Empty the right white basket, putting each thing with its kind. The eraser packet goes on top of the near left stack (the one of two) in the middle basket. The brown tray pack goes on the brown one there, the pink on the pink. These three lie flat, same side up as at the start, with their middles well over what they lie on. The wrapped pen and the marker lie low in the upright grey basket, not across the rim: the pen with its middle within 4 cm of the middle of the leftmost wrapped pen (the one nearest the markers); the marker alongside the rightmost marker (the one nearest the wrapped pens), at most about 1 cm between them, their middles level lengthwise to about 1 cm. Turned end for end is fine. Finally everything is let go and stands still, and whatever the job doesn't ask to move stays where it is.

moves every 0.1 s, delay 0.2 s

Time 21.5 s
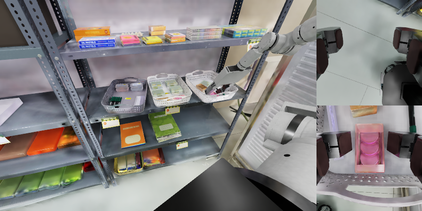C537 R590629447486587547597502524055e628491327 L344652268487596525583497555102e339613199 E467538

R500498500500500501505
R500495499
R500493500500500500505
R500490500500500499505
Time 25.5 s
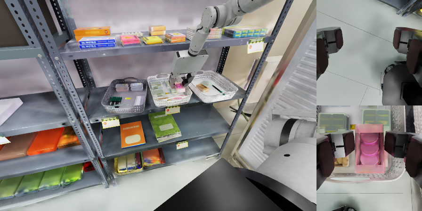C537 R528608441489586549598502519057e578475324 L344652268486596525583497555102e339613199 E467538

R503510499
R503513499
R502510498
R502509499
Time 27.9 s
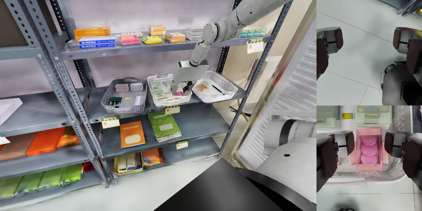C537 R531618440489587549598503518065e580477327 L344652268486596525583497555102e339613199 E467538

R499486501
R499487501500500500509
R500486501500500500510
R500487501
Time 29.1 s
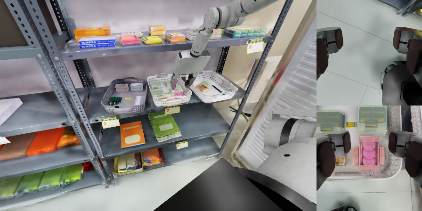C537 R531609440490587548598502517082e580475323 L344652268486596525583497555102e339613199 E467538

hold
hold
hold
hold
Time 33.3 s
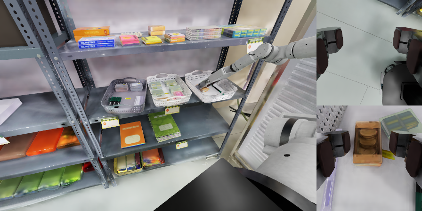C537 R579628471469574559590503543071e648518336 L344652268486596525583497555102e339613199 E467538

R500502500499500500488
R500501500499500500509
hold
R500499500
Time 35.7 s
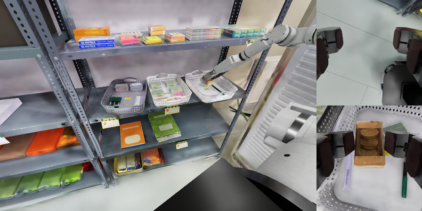C537 R580608461469574559590503544056e652513325 L344652268487596525583497555102e339613199 E467538

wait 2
R500498500e500499499
R498497500e498496500
R496494499500502499500e494491500
R494492498500503499500e491487500
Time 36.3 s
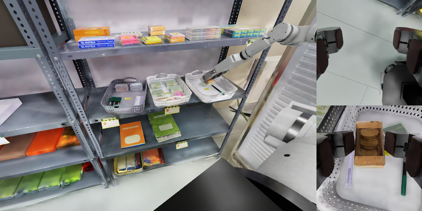C537 R580607461468574559590503544056e651511324 L344652268487596525583497555102e339613199 E467538

R490489498500503499500e488484501
R488488497499505498500e484481502
R484487496499505498500e481479503
R480487495500504498500e478477502
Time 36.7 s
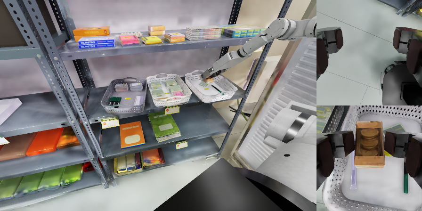C537 R577603460474575560593502537056e646505324 L344652268487596525583497555102e339613199 E467538

R477488494500504498500e475476502
R473489493500504498500e472476504
R469490492500505498500e469476504
R465492490501504498500e466476504
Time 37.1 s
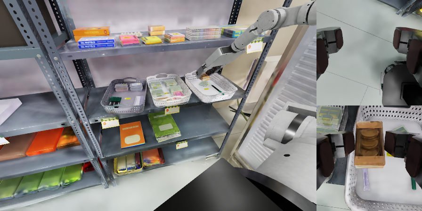C537 R567598458480576562595501530056e636495325 L344652268486596525583497555102e339613199 E467538

R462495489501503498500e464478504
R460498487501504499500e463480505
R457500485501503499500e461482505
R456503483501502499500e461484504
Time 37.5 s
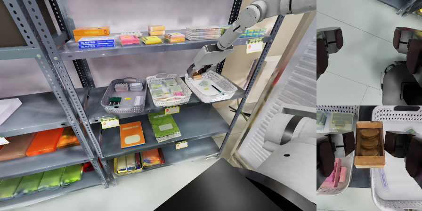C537 R551595454486575564598499522056e622486327 L344652268486596525583497555102e339613199 E467538

R456506482e461486504
R455509479501501500500e461489504
R457511478e462491504
R458513477500500500500e464493503
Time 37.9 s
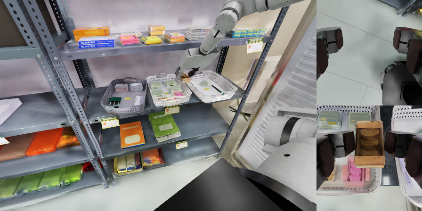C537 R533597446488574566598500518056e605480328 L344652268486596525583497555102e339613199 E467538

R462513478e467495502
R465514478500499501500e470496501
R469513479e474497500
R475512482499500501500e478499501
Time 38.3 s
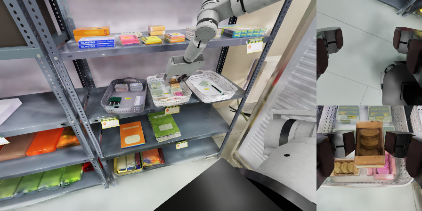C537 R516603437487574566598501518056e592477330 L344652268486596525583497555102e339613199 E467538

R479510485e482499501
R486508489e487500500
R491505493e493500500
R497502497e498500500
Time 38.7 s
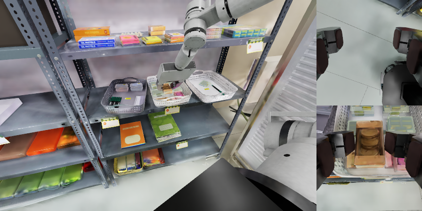C537 R507607431486574565598503518056e584477330 L344652268486596525583497555102e339613199 E467538

hold
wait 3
R500505500
R500511500
R500514500
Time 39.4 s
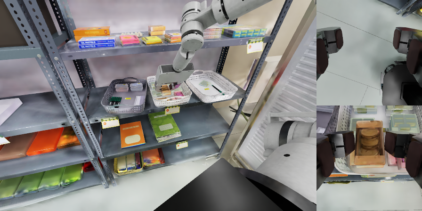C537 R506608430486574565598503518056e581477330 L344652268486596525583497555102e339613199 E467538

R501514500
R501514500
R500513500
R500513500
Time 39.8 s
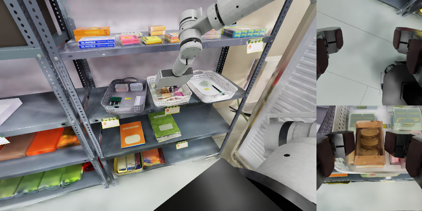C537 R506614430486574565598503518056e577478331 L344652268486596525583497555102e339613199 E467538

R501514500
R501514499
R501511499
R500508500
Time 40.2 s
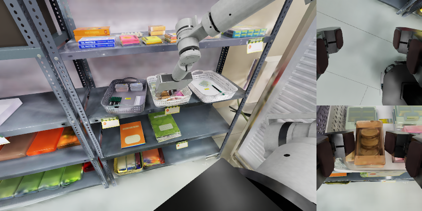C537 R506619430486574565598503518056e573478332 L344652268486596525583497555102e339613199 E467538

R500505500
R501503500
R500501500500499500515
R500500500500499500515
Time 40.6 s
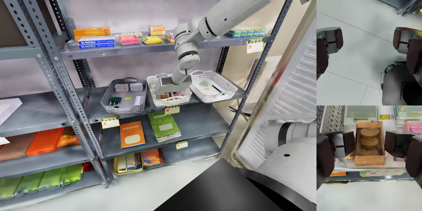C537 R506622430486574565598502518056e570479332 L344652268486596525583497555102e339613199 E467538

hold
R500499500500500500505
R500496500500500500505
R500494500
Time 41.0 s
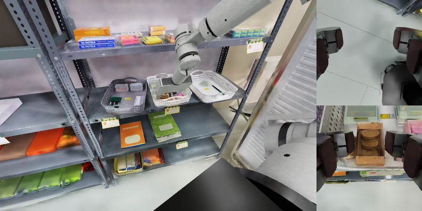C537 R506622430486574565598502518068e571479332 L344652268486596525583497555102e339613199 E467538

R500490500500500501506
R500486500
R499486500
R499487500500500500521
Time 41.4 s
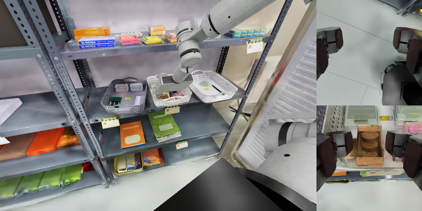C537 R506619429486575565598503518068e574478332 L344652268486596525583497555102e339613199 E467538

R500486501500500500524
R500486501500500500505
R500487500500500500516
R499486500500500500514
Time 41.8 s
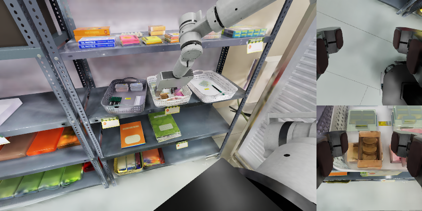C537 R506613429486575565598502518090e579477331 L344652268486596525583497555102e339613199 E467538

R499487501
R499493500
R499498500
hold
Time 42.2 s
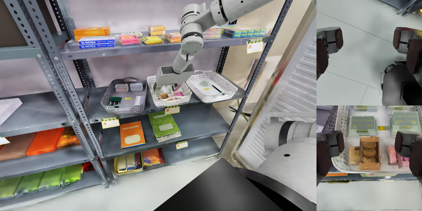C537 R506609429486575565598502518101e582477331 L344652268486596525583497555102e339613199 E467538

hold
R501499500e502499499
R504498502e503499498
R509498504e505499498
R514497506500501498500e507499499
R518496507e508500499
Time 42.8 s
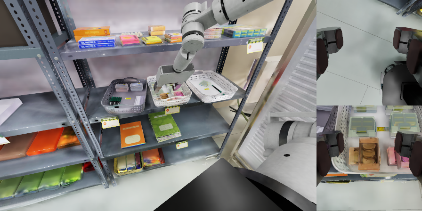C537 R507608430486575565598502518101e583477330 L344652268486596525583497555102e339613199 E467538

R520496508499501498500e511499497
R525496509499501497500e512499497
R527495510499501497500e515499496
R530495510498501497500e517499495
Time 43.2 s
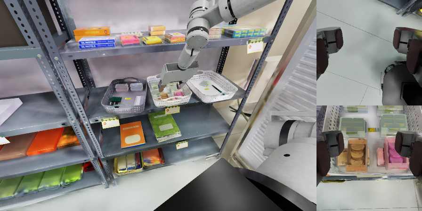C537 R516607433490576564598498518101e588477329 L344652268486596525583497555102e339613199 E467538

R532494510498501498500e519500494
R534495509498501498500e521500494
R535495509498500498500e521501494
R535495508497499498500e522501494
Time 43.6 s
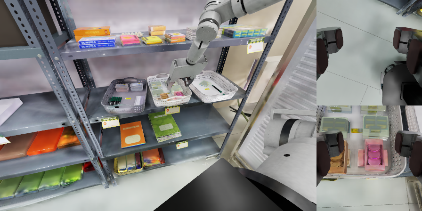C537 R530605437494578562598494517101e595477327 L344652268486596525583497555102e339613199 E467538

R535496507497500499500e523503494
R535496507497500500500e524504494
R534497506496498500500e525504494
R533497506497498500500e525505494
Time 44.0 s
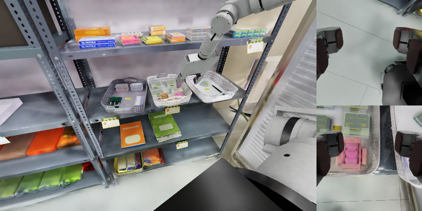C537 R545604440495581558598492519101e604478325 L344652268486596525583497555102e339613199 E467538

R532498505497498501500e525506493
R530499504497497502500e526508493
R529499504498496502500e527509493
R527499504498496503500e526510493
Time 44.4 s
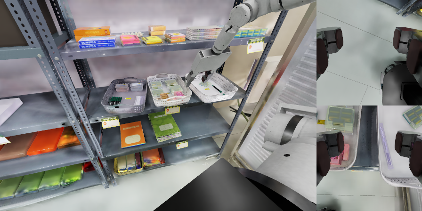C537 R558603442492584553597494525101e615481322 L344652268486596525583497555102e339613199 E467538

R525500504498496504500e526511494
R523500505499495504500e526512494
R522500505499494505500e525513494
R521500506500494505500e524514495
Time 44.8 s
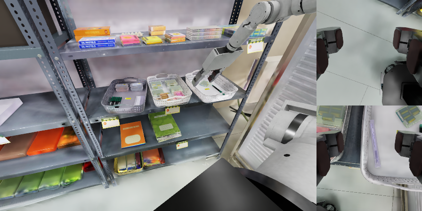C538 R569603443483585550594499533101e626485319 L344652268487596525583497555102e339613199 E467538

R519500507501495505500e524515495
R517500506502494505500e523516495
R516500507503494506500e522517495
R516501508503494506500e521517496
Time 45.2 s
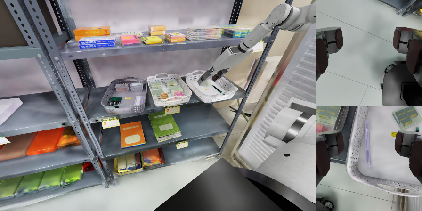C538 R576603446472583549590505543101e636492317 L344652268486596525583497555102e339613199 E467538

R516501509503495505500e519517498
R515501509504495505500e518518498
R513501509505495504500e518518497
R513501509505495504500e516517498
